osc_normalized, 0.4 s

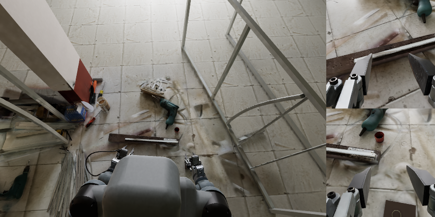R 290 -201 208, 75 18 -64, 23 -97 -1, 49. L 311 200 216, 77 -20 -60, -28 -96 -4, 48. Camera 22 -42 1428, 44 3 -90, 5 -100 0

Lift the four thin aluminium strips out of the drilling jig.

[-0.194, -0.090, -0.375, -0.143, 0.323, 0.225, 0.33, 0.184, -0.222, -0.204, 0.167, 0.150, -0.578, 0.49]
